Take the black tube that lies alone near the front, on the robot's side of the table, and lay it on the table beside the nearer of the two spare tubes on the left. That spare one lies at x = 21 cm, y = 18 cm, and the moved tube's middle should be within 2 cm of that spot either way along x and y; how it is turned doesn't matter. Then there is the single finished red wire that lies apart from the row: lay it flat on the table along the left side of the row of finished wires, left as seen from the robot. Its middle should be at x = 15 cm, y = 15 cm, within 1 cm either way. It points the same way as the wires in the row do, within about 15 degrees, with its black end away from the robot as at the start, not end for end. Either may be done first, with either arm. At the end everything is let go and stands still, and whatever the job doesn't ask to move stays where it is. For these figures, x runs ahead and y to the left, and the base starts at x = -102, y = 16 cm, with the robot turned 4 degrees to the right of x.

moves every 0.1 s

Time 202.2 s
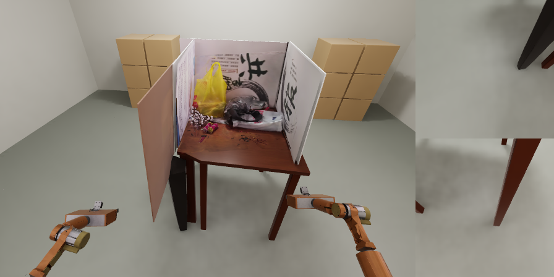C535 R605690399499569573600500501084e611651262 L388697387502568573600498499084e382652249 E500536

R504496492500504500460 B500500498
R510496481498508500460 L498500499
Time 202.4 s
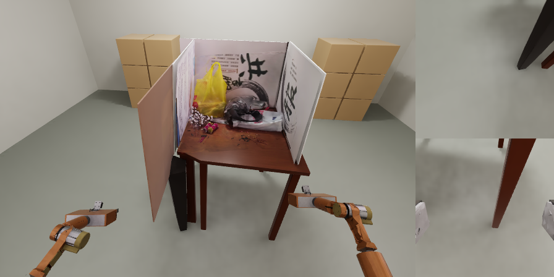C535 R607687398502568573600500497056e609651261 L388697387502568573600498499084e382652249 E500536

R517491467497518502460
R523485456496528503469
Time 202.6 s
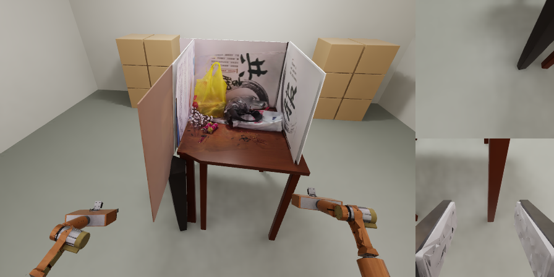C535 R611684390513570571598503480027e602652257 L388697387502568573600498499084e382652249 E500536

R521485454495531503487
R519485457496533503500e462497492
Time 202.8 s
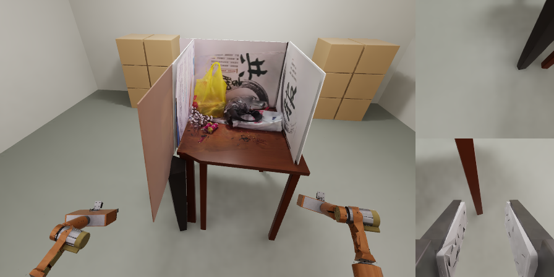C535 R615681381527573563590505456020e592651254 L388697387502568573600498499084e382652249 E500536

R518486460496533503500e473496501
R519486462495533503500
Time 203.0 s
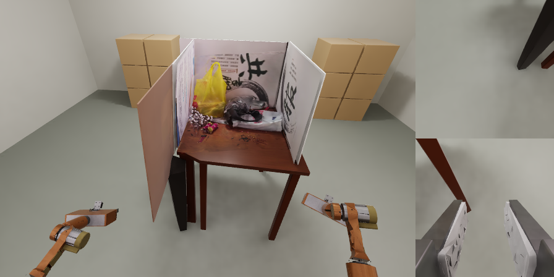C535 R620677373540575552575505434019e585650255 L388697387502568573600498499084e382652249 E500536

R517486462496533504500
R516485463496533503500e489495518
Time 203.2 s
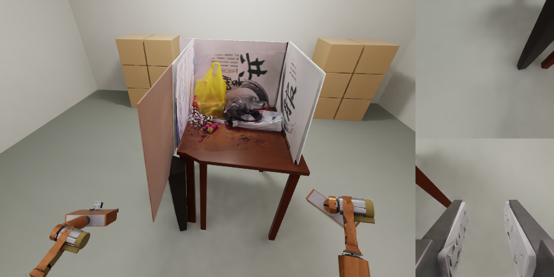C535 R623673365549578539556506417019e579649259 L388697387502568573600498499084e382652249 E500536

R517485461495533503500e502497523
R521482461496533503500
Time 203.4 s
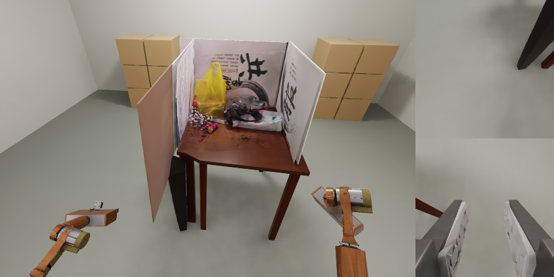C535 R627670356555580523533504406019e578648264 L388697387502568573600498499084e382652249 E500536

R521481457496532503500
R520480454496531503500e513499520
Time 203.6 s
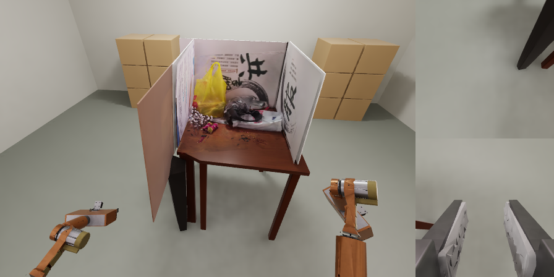C535 R631665347557582507509502400019e578646269 L388697387502568573600498499084e382652249 E500536

R516485465498521502500e526504512
R513490478498510500500
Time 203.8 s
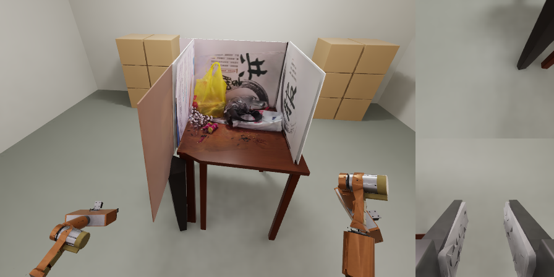C535 R634662341556583500497502400019e582647271 L388697387502568573600498499084e382652249 E500536

R506497487498505500500
R502501495e508502499
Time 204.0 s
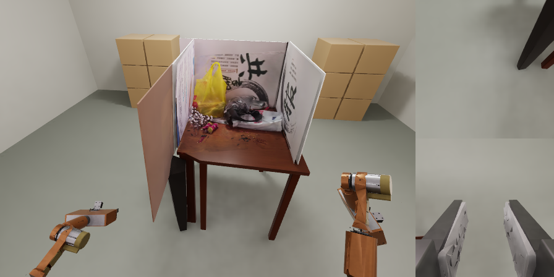C535 R635661339556583498494501400019e583647272 L388697387502568573600498499084e382652249 E500536

R501502497e508502498
R502502497
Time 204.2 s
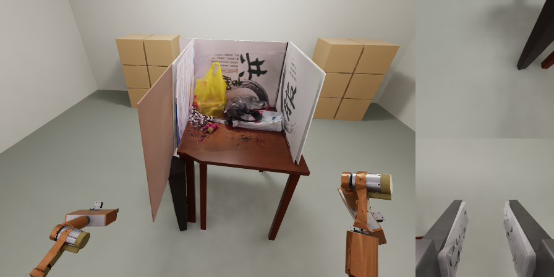C535 R635661339556583498494501400019e584647272 L388697387502568573600498499084e382652249 E500536

R501502497
R501502497
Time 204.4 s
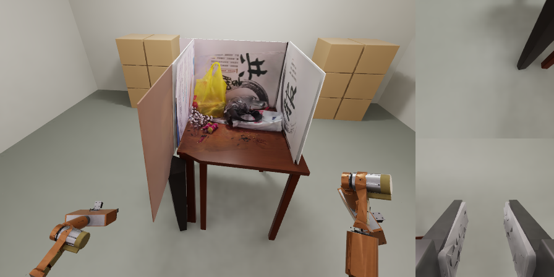C535 R635661339556583497494501400019e584647272 L388697387502568573600498499084e382652249 E500536

R501501498
hold
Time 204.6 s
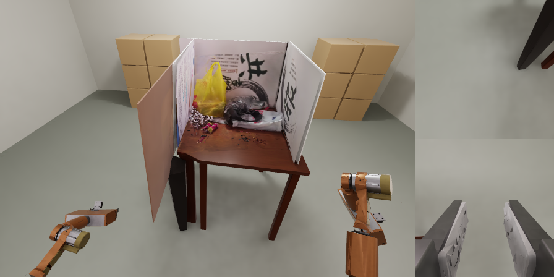C535 R635661339556583497494501400019e585647272 L388697387502568573600498499084e382652249 E500536

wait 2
B505499505
B510498510
B514497514
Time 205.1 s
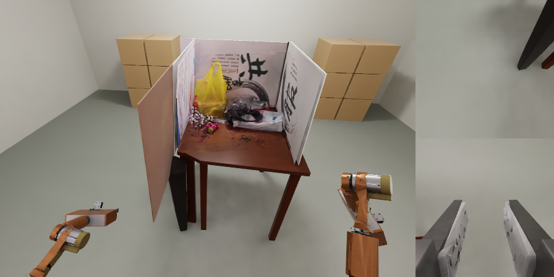C535 R635661340556583497494500400019e585647272 L387697387502568573600498500084e382652249 E500536

B517496516
B518496517
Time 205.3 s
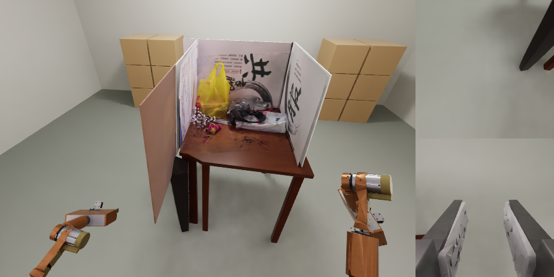C534 R635659344556583498496500400019e587645275 L387695386500568573600498502084e384650247 E500536

B519496517
B519496517
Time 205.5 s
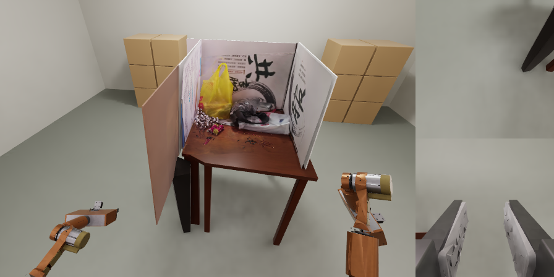C535 R635662342556583498495500400019e586648274 L387697387501568573600498501084e383653249 E500536

B519496517
B518496518
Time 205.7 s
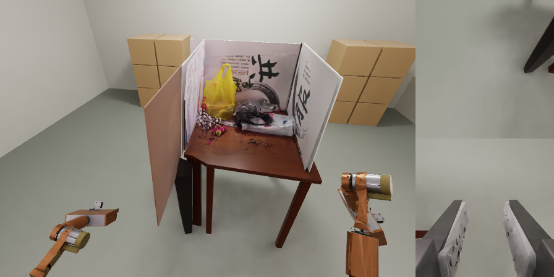C535 R635660342556583498495500400019e586646274 L387695387501568573600498501084e383651249 E500536

B518496518
B518496518
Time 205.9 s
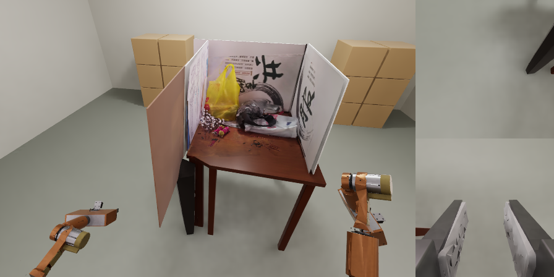C535 R634661340556583497494500400019e584647273 L386696386501568573600498500084e381652248 E500536

B518495517
B519495517
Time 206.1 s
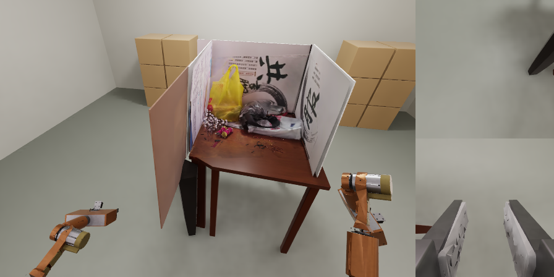C534 R632659342556583497494500400019e582645274 L384694389502568573600498500084e378650251 E500536

B519495517
B519496517
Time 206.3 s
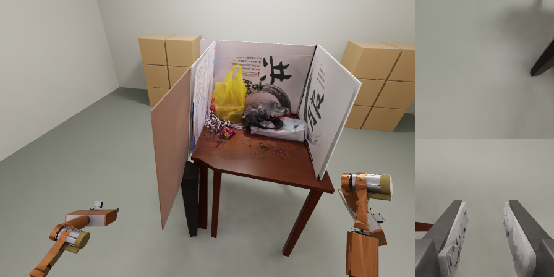C536 R633664341556583498495500400019e583650273 L385699385501568573600498501084e381655247 E500536

B518496518
B518496518
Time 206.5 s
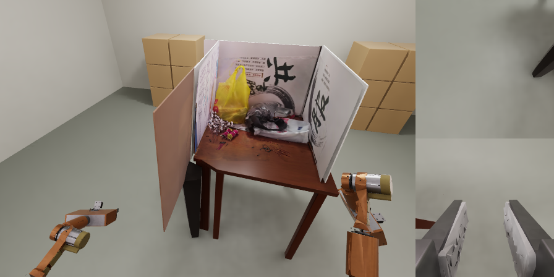C535 R634661342556583498495500400019e584647274 L386697387501568573600498501084e382652249 E500536

B518496518
B518496517
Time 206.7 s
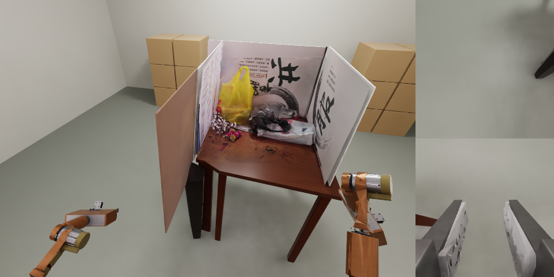C536 R635661340556583497494500400019e585647273 L387697387501568573600498500084e382652249 E500536

B518496517
B518495517
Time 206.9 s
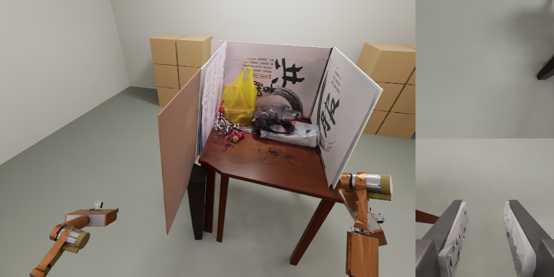C534 R636661344556583498495500400019e586647275 L387697387501568573600498501084e384652249 E500536

B518495517
B519495518
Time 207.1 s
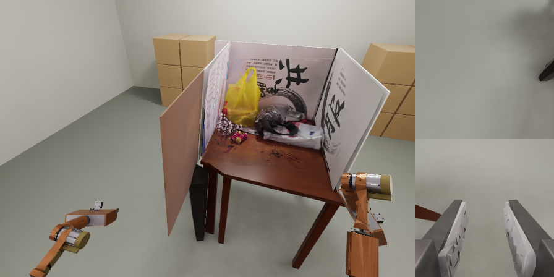C535 R633666341556583498495500400019e584652273 L385702386501568573600498501084e381657248 E500536

B519496518
B519496518
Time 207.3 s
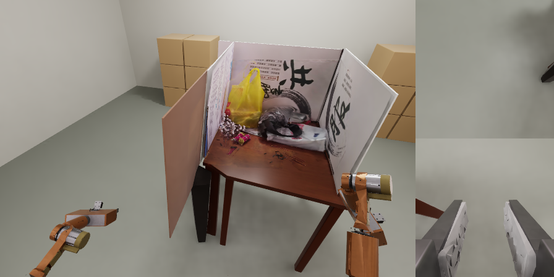C536 R636662339556583498495500400019e587648271 L388698384501568573600498501084e384653246 E500536

B518496518
B518496517
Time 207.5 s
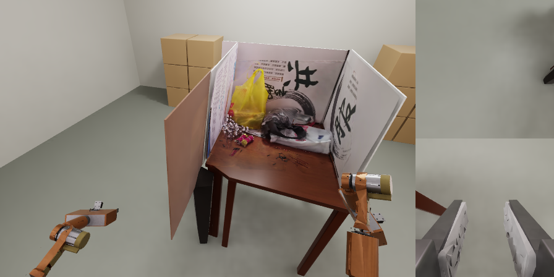C536 R635664340556583497495500400019e586650272 L387700385501568573600498501084e383655247 E500536

B518496517
B518496517
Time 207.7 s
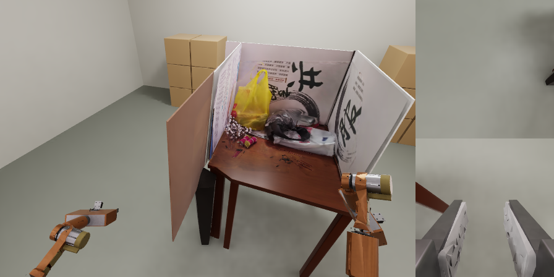C535 R634661347556583498495500400019e585647279 L386696391501568573600498501084e382652253 E500536

B518496517
B518496517
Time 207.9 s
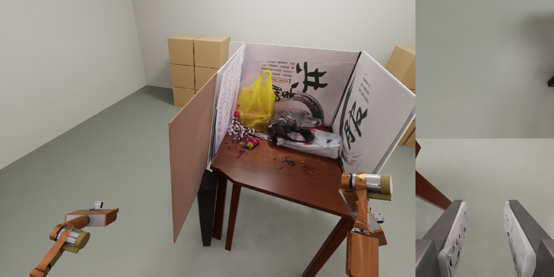C535 R633661340556583497495500400019e583647272 L385697386501568573600498500084e380652248 E500536

B519496518
B519496518
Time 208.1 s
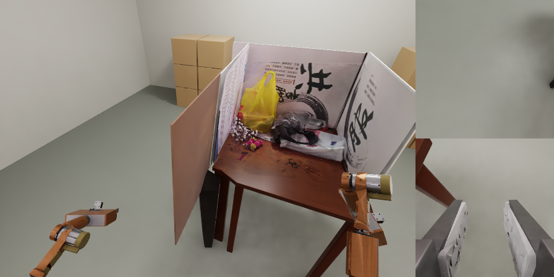C536 R634665344556583497495500400019e584651276 L386701389501568573600498501084e382656251 E500536

B519496517
B519497517
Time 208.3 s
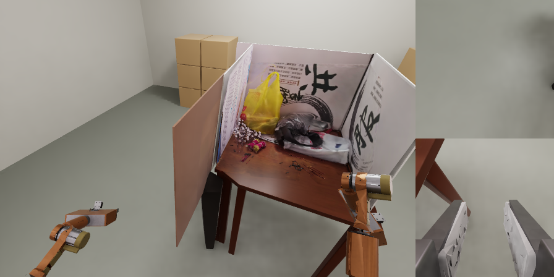C536 R636656340556583497494500400019e586642272 L389692388502568573600498500084e382647250 E500536

B518497517
B518497518
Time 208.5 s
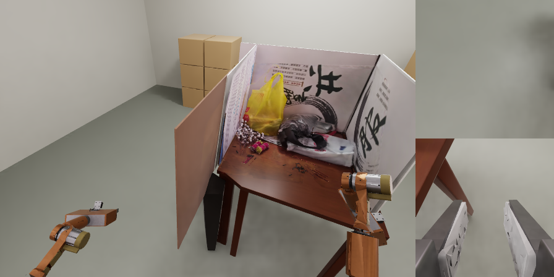C536 R634665339556583497495500400019e584651272 L386701385501568573600498500084e381656247 E500536

B518497518
B519497518
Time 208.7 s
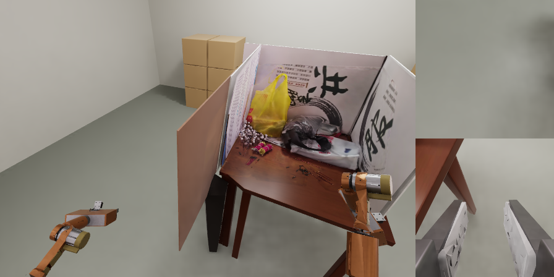C536 R637665340556583498495500400019e587651272 L389700384501568573600498501084e385656246 E500536

B519497517
B519497517
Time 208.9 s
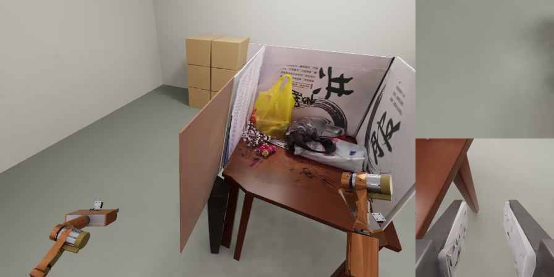C536 R633662341556583497494500400019e583648273 L386698388501568573600498500084e380653249 E500536

B519497517
B519497517
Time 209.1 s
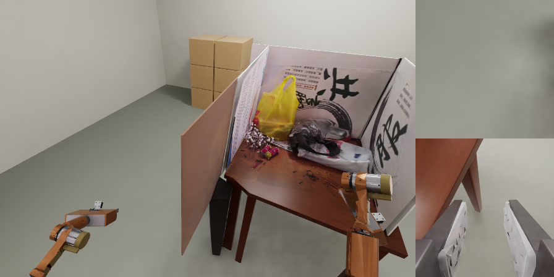C535 R635662342556583498495500400019e586648274 L387697386501568573600498501084e383653248 E500536

B519497518
B519497518
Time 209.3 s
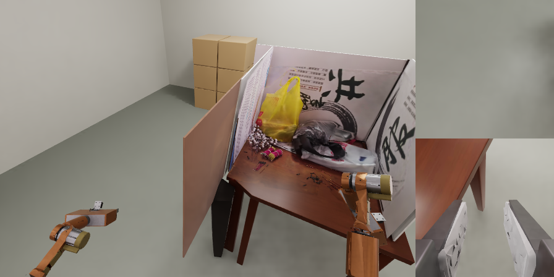C535 R635661340556583497495500400019e585647272 L387697386501568573600498500084e382652248 E500536

B518498518
B518498518
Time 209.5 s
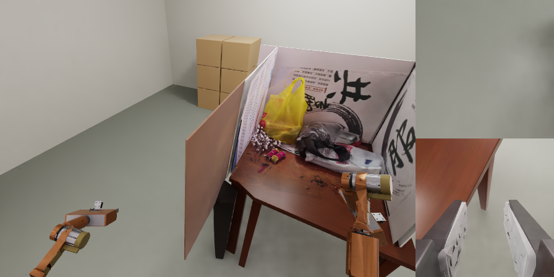C536 R636663341556583498495500400019e587649273 L388698385501568573600498501084e384654247 E500536

B518497517
B519497517
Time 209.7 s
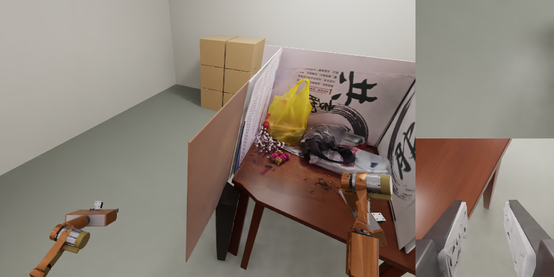C535 R634658342556583498495500400019e585644274 L386694386501568573600498501084e382649248 E500536

B519497517
B519497517
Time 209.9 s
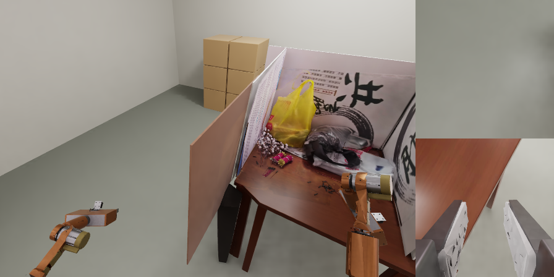C535 R636658342556583497495500400019e586644274 L388694388501568573600498500084e383649250 E500536

B519497517
B519497518
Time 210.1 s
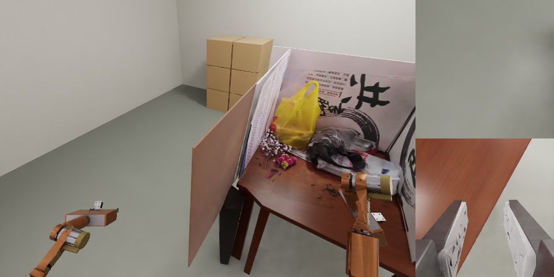C536 R638665342556583498495500400019e588651274 L390700386501568573600498501084e385656248 E500536

B519497518
B519497518
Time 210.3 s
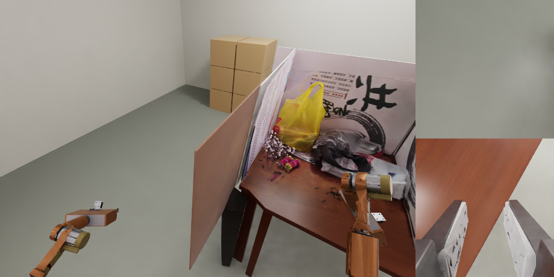C535 R634661340556583497494500400019e584647273 L387697387502568573600498500084e381652249 E500536

B519497517
B518497517
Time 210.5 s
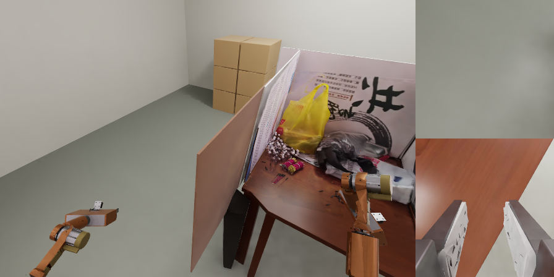C535 R634655345556583497494500400019e584641278 L386691392501568573600498500084e381646254 E500536

B518497517
B518497517
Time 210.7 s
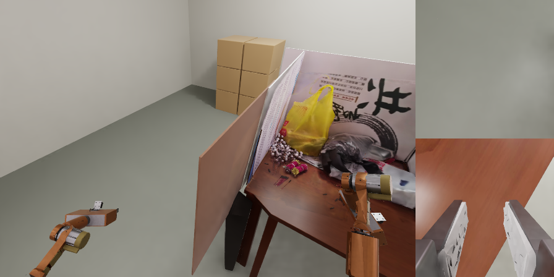C535 R635663342556583498495500400019e585649274 L386699386501568573600498501084e383654248 E500536

B519497517
B519497518
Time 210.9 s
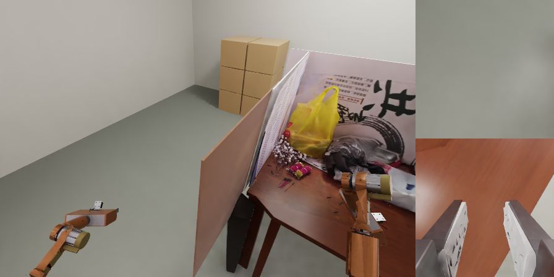C535 R632660342556583498495500400019e583646274 L384695387501568573600498501084e380651248 E500536

B519497518
B519497518
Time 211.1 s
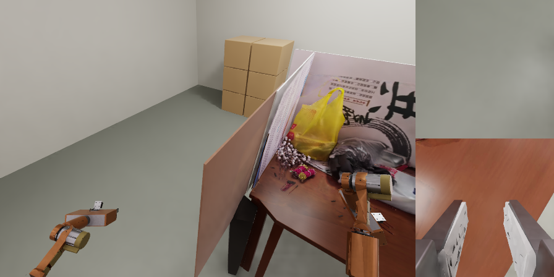C535 R637661341556583497494500400019e587647273 L389697388502568573600498500084e384652250 E500536

B519497518
B519497517
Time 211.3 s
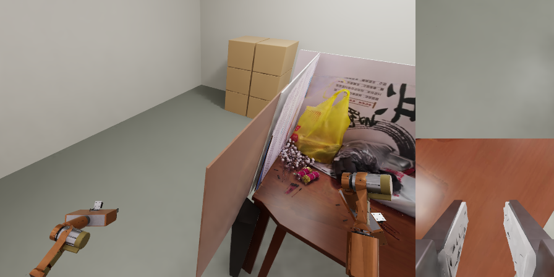C535 R637661341556583497494500400019e587647273 L389697388502568573600498500084e384652250 E500536

B519497517
B519497517
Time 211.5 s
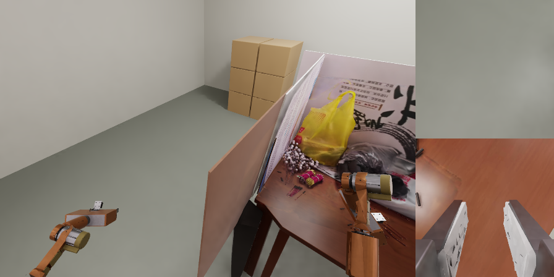C535 R635660342556583498495500400019e585646274 L387696387501568573600498501084e383651249 E500536

B518497517
B518497517
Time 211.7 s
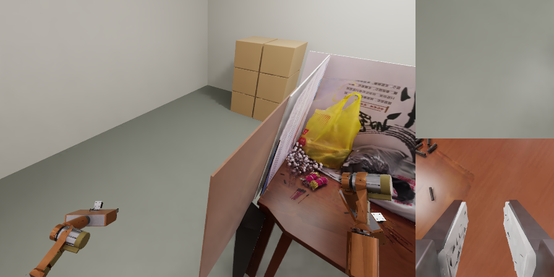C535 R633659343556583497495500400019e584644275 L386694389501568573600498500084e381650251 E500536

B518497517
B519497518
